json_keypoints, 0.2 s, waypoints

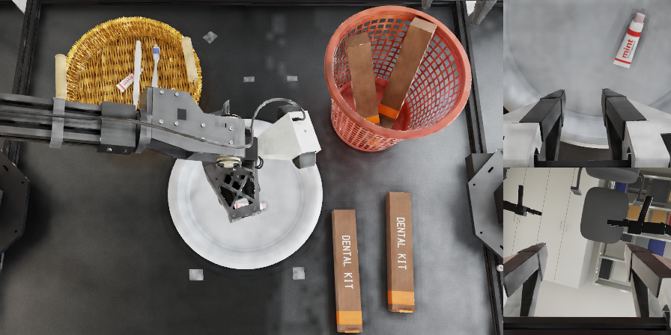R 180 -235 325, -83 30 -47, -23 -95 -19, 57. L 40 29 82, 7 3 -100, -95 -31 -7, 27. Camera -155 2 803, 28 -1 -96, 0 -100 1
{"right": {"points": [279.2, -271.2, 381.9, 188.7, -198.7, 332.5, 170.8, -272.2, 317.5]}, "left": {"points": [31.4, 24.7, 201.6, 17.4, 21.3, 80.2, 61.6, 35.9, 83.6]}}

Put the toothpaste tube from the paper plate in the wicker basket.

{"right": {"points": [279.1, -271.1, 381.9, 188.6, -198.4, 332.5, 170.7, -272.4, 317.5]}, "left": {"points": [8.7, -9.9, 185.3, -14.4, -12.1, 65.2, 33.2, -6.4, 65.5]}}
